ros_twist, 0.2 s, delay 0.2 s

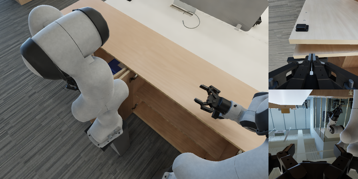R 389 -45 562, -20 97 12, -98 -21 1, 85. L 8 494 454, -6 -50 -87, 99 -12 1, 1. Camera -128 -54 1278, 37 33 -87, 67 -75 0

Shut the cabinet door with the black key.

right_twist: {linear: {x: 0.000, y: 0.000, z: 0.000}, angular: {x: 0.00, y: 0.00, z: 0.00}}
right_gripper: {position: 0.085}
left_twist: {linear: {x: -0.006, y: -0.050, z: -0.129}, angular: {x: 0.16, y: -0.02, z: -0.03}}
left_gripper: {position: 0.000}
